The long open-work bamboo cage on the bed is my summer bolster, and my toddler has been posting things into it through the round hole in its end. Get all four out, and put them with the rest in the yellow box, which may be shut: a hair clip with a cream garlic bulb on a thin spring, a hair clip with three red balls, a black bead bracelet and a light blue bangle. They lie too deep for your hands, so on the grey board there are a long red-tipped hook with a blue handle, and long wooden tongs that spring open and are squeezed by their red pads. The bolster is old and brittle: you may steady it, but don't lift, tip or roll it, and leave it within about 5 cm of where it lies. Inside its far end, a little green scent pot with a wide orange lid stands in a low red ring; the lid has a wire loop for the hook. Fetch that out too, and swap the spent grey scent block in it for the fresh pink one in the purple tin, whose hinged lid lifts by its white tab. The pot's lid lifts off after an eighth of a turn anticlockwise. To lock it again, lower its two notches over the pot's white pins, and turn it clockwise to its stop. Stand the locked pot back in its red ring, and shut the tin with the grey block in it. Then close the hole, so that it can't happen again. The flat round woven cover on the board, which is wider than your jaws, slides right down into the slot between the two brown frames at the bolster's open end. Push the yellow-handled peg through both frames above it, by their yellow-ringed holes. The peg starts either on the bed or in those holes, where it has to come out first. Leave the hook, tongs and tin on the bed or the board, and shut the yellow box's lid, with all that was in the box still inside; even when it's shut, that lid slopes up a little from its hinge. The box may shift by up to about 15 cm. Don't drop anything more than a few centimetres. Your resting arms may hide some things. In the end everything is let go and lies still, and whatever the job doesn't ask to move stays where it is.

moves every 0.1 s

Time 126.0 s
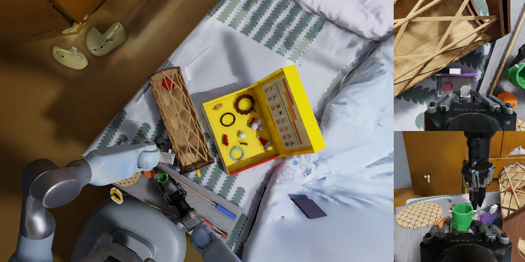C587 R461841221445533577581500558040e549747125 L455849244501600501478501402020e403700231

L498529502e499527513
L499521500
L500517501
L499515501
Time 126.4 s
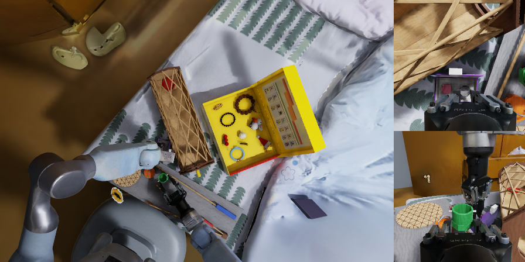C587 R461841221445533577581500558040e549747125 L454857244501600500479501402020e403708234

L498512500
L500506501500501500514
L500502501500501500511
L500501501500500500509e496503502
